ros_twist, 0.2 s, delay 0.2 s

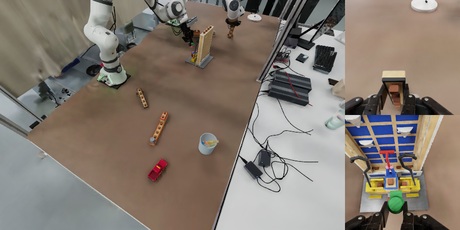R 373 15 127, 49 -7 -87, -13 -99 0, 28. L 587 488 124, -2 71 -71, 100 3 0, 31. Camera 850 -1135 850, -29 50 -82, 87 49 -1

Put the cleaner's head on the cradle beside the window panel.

right_twist: {linear: {x: 0.038, y: -0.006, z: -0.015}, angular: {x: -0.01, y: -0.01, z: -0.01}}
right_gripper: {position: 0.000}
left_twist: {linear: {x: 0.000, y: 0.000, z: 0.000}, angular: {x: 0.00, y: 0.00, z: 0.00}}
left_gripper: {position: 0.000}
